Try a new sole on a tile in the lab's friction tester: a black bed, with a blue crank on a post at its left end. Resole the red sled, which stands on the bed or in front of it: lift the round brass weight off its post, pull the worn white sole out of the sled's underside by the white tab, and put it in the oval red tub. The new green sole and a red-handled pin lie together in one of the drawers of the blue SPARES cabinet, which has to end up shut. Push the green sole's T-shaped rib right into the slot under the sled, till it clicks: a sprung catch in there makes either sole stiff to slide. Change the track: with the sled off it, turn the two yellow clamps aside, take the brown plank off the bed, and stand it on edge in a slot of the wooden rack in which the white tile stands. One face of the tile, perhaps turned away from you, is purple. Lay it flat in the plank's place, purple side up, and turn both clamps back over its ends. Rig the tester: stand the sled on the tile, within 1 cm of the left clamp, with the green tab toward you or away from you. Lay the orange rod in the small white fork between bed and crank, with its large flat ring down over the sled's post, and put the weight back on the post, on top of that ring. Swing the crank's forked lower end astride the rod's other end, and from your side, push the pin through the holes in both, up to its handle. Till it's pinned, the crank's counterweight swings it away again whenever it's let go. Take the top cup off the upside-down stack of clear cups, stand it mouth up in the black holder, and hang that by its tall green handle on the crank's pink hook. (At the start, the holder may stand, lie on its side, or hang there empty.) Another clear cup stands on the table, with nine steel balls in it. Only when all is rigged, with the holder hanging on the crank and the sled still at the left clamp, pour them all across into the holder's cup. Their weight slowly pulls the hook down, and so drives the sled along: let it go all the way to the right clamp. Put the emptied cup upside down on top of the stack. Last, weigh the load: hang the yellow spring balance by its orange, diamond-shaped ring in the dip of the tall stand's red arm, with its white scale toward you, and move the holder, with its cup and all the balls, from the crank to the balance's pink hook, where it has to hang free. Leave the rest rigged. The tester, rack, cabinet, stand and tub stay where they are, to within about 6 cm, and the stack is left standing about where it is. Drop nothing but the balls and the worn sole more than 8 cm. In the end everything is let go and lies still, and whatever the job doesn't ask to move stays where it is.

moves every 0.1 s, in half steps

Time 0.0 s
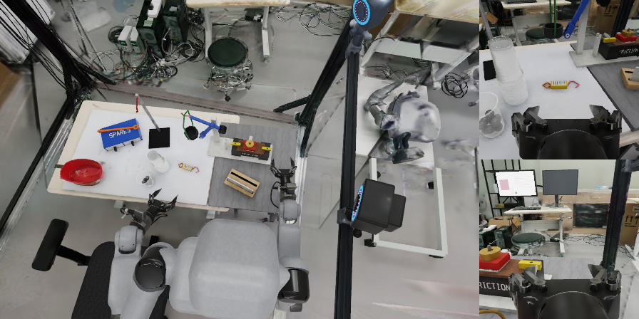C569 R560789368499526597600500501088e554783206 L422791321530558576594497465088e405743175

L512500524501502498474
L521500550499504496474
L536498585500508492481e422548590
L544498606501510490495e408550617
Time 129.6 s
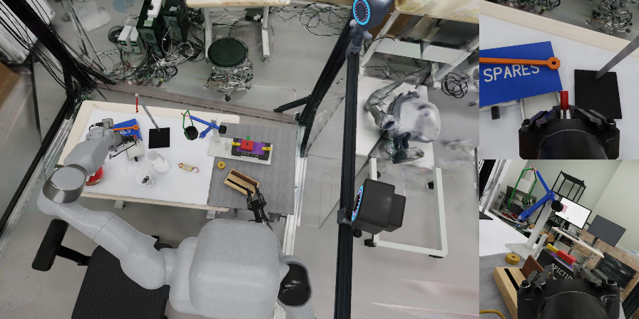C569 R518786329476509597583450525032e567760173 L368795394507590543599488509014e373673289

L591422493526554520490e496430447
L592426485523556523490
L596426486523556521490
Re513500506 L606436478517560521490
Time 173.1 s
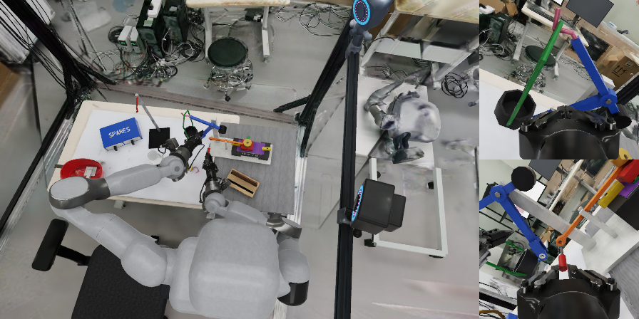C569 R463793376482523596557582491014e559778267 L461770396532547582586450495000e369690290

L509514519
L510510509
L512508501
L510508501
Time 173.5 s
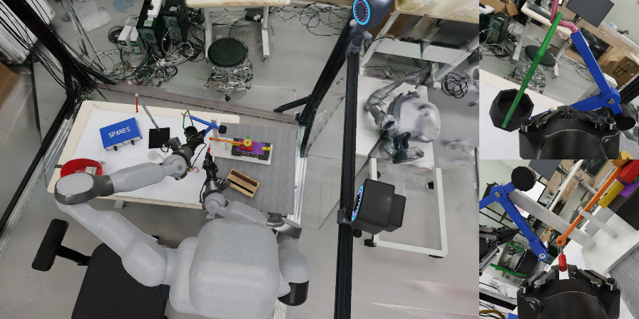C569 R463793376482523596557582491014e559778267 L463771398531547583586450496000e371691293

L511508499
L513508498
L516508496
L516508494
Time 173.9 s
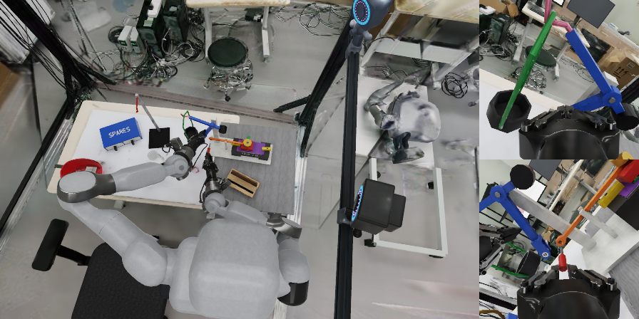C569 R463793376482523596557582491014e559778267 L463772398531546583586450496000e372691295

L517508492
L519508493
L519508493
L519508493
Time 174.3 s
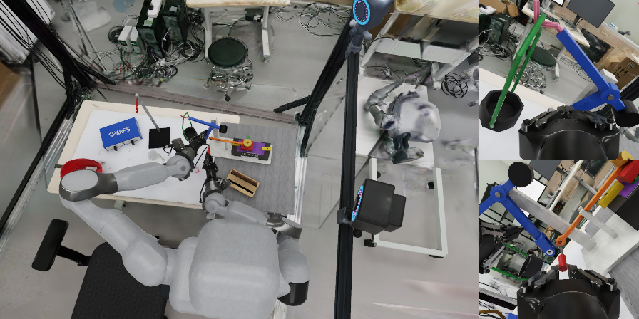C569 R463793376482523596557582491014e559778267 L465773398530546583586450496000e373692296

L519508493
L521508491
L517506492
L514504494
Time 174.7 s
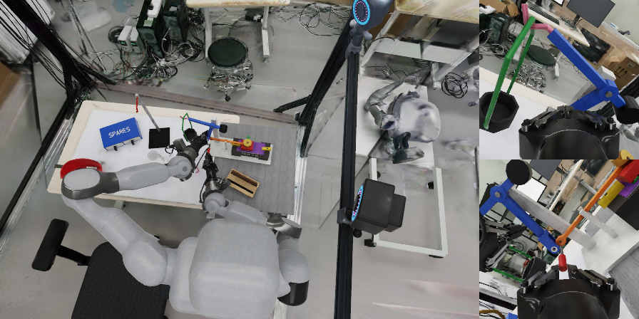C569 R463793376482523596557582491014e559778267 L466774398530546583587450496000e374692297

L512504493
L510502495
L510502495
L508502494
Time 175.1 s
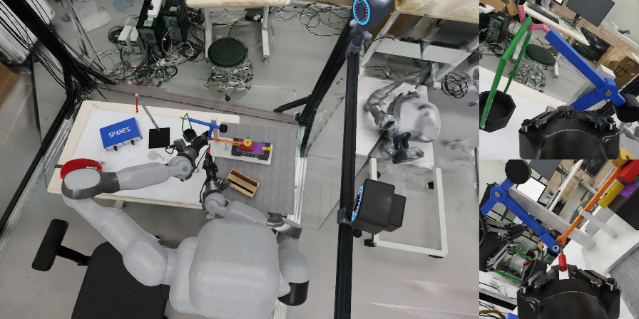C569 R463793376482523596557582491014e559778267 L467774398531547583586450496000e374692298

L507502496
L507500496
L507500496
L507500496
L507500496
L507500496
L505500497
L505500497
L504500499
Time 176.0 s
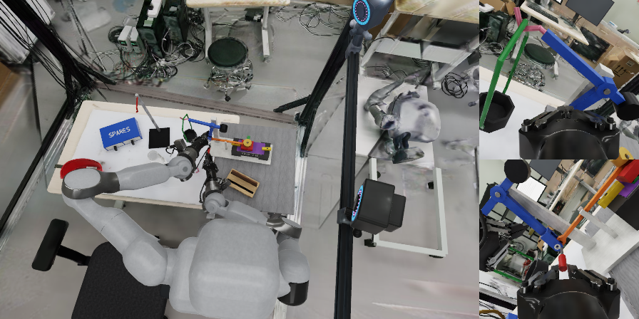C569 R463793376482523596557582491014e559778267 L467774397531547583586450496000e375692298

hold
hold
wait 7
R498498508 L500500500
R496498515500502500490 L501500498
